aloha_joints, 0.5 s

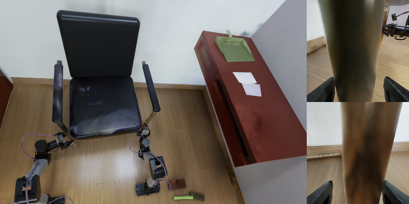R joints 8 102 36 66 14 0, 468 -329 200, 99 -11 1, -11 -99 -1, 55. L joints 1 96 45 49 66 0, 393 205 241, 42 -91 -1, -90 -42 3, 55. Camera 6 -2 1460, 46 -30 -84, -15 -95 26
[0.022, 1.674, 0.780, 0.862, 1.156, 0.000, 0.62, 0.132, 1.772, 0.631, 1.158, 0.243, 0.001, 0.61]

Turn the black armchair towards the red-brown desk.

[0.014, 1.678, 0.785, 0.890, 1.134, -0.011, 0.60, 0.121, 1.800, 0.635, 1.143, 0.221, 0.005, 0.60]
